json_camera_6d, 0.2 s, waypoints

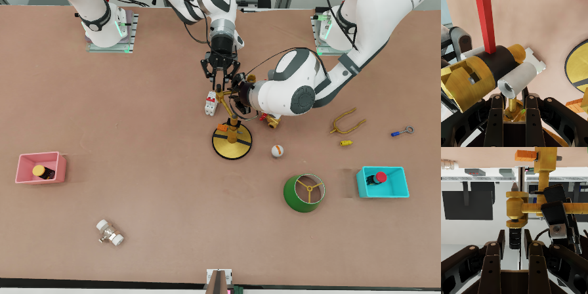R -6 -202 917, -7 97 -23, 100 7 -2, 29. L 39 -190 963, -45 -22 87, 18 93 33, 26. Camera 1027, 0 -34 -94
{"right": {"position": [-0.006, -0.202, 0.917], "rotation": [0.007, 0.227, 0.974, 0.997, 0.068, -0.023], "gripper": 0.029}, "left": {"position": [0.039, -0.190, 0.963], "rotation": [0.876, -0.302, 0.375, 0.180, 0.928, 0.326], "gripper": 0.026}}

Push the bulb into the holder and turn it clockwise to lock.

{"right": {"position": [-0.006, -0.202, 0.917], "rotation": [0.007, 0.229, 0.973, 0.998, 0.067, -0.022], "gripper": 0.029}, "left": {"position": [0.037, -0.189, 0.958], "rotation": [0.876, -0.292, 0.383, 0.177, 0.935, 0.306], "gripper": 0.026}}
